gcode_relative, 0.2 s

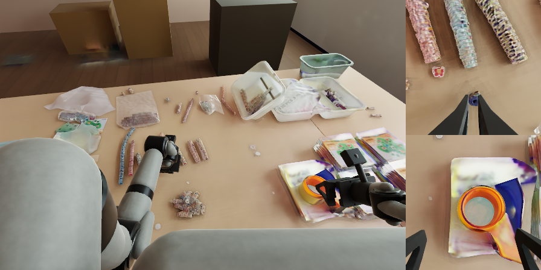R 365 -331 175, 64 10 -76, 18 -98 1, 89. L 532 187 28, 33 -3 -94, -11 -99 0, 10. Base. Camera 61 60 706, 70 -1 -72, -1 -100 0

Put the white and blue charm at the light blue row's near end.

T2 G91 G1 X6.9 Y0.5 Z-2.9 A0.1 B-0.1 C0.5 S0.3
